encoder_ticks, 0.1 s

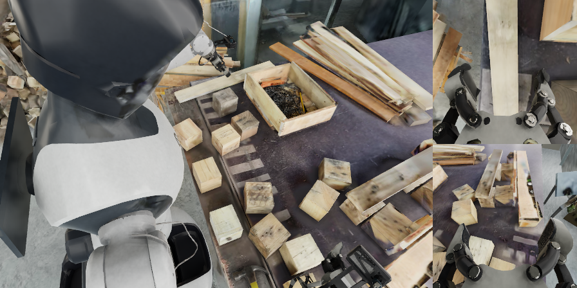R joints -86 -75 122 -127 -49 -26 60, 456 -358 243, 94 23 -26, 24 -97 2, 120. L joints 68 -43 -104 -73 47 -16 -67, 479 616 95, 56 10 -82, 13 -99 -3, 99. Camera 100 -351 853, 20 57 -80, 95 -33 1
1070,1193,3438,598,1487,1750,2730,120,2821,1560,860,1222,2581,1867,1289,99

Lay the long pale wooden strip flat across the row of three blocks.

1070,1193,3438,598,1487,1750,2730,120,2801,1560,882,1243,2591,1873,1291,98
